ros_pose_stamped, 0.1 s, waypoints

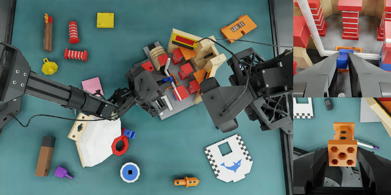R -41 -209 244, 1 -1 -100, 92 40 0, 33. L 53 -62 39, 52 -74 -43, -83 -55 -5, 9. Camera -158 14 784, 21 -3 -98, 0 -100 3
right_pose: {position: {x: -0.0414, y: -0.2086, z: 0.2436}, orientation: {x: 0.547, y: 0.837, z: -0.003, w: 0.005}}
right_gripper: {position: 0.0334}
left_pose: {position: {x: 0.0529, y: -0.0615, z: 0.0394}, orientation: {x: 0.739, y: -0.410, z: 0.480, w: 0.234}}
left_gripper: {position: 0.0090}

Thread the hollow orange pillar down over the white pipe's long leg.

right_pose: {position: {x: -0.0416, y: -0.2087, z: 0.2436}, orientation: {x: 0.547, y: 0.837, z: -0.002, w: 0.006}}
right_gripper: {position: 0.0000}
left_pose: {position: {x: 0.0486, y: -0.0613, z: 0.0410}, orientation: {x: 0.737, y: -0.413, z: 0.479, w: 0.237}}
left_gripper: {position: 0.0000}
